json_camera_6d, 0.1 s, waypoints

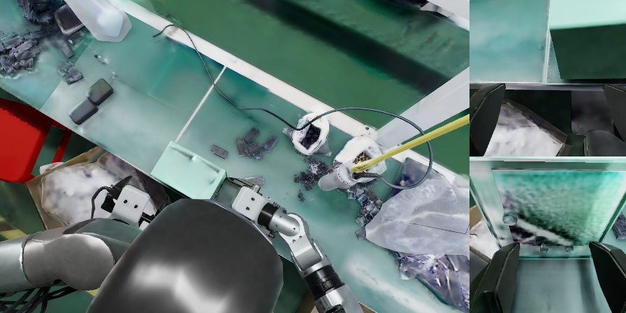R -25 79 692, -80 -36 47, 49 -85 19, 53. L -188 71 672, 26 -59 76, 88 48 8, 82. Camera 728, 0 -21 -98
{"right": {"position": [-0.025, 0.079, 0.692], "rotation": [-0.333, -0.381, -0.862, 0.491, -0.851, 0.186], "gripper": 0.053}, "left": {"position": [-0.188, 0.071, 0.672], "rotation": [0.411, -0.648, -0.641, 0.875, 0.477, 0.078], "gripper": 0.082}}

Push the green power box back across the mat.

{"right": {"position": [-0.045, 0.072, 0.687], "rotation": [-0.337, -0.369, -0.866, 0.474, -0.861, 0.183], "gripper": 0.053}, "left": {"position": [-0.188, 0.071, 0.672], "rotation": [0.414, -0.646, -0.642, 0.873, 0.481, 0.079], "gripper": 0.082}}
